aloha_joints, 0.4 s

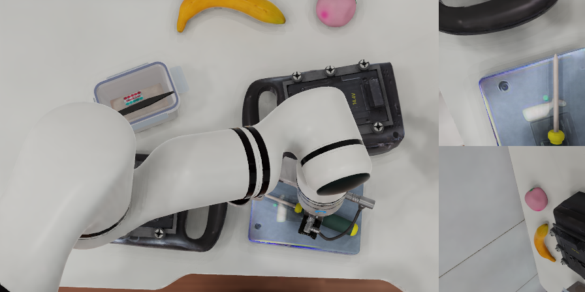R joints -19 99 -78 -83 -64 -70 205, 316 -255 219, 69 66 -30, -56 21 -80, 42. L joints -86 -126 145 45 -76 -66 218, 247 -82 48, -4 -8 -100, 93 -38 0, 32. Camera 139 9 800, 27 7 -96, 2 -100 -7
[-1.510, -2.193, 2.526, 0.794, -1.325, -1.148, 3.811, 0.50, -0.339, 1.719, -1.367, -1.449, -1.124, -1.215, 3.586, 0.65]

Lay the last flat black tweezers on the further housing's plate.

[-1.518, -2.178, 2.523, 0.825, -1.326, -1.160, 3.781, 0.54, -0.339, 1.719, -1.367, -1.449, -1.124, -1.215, 3.586, 0.66]
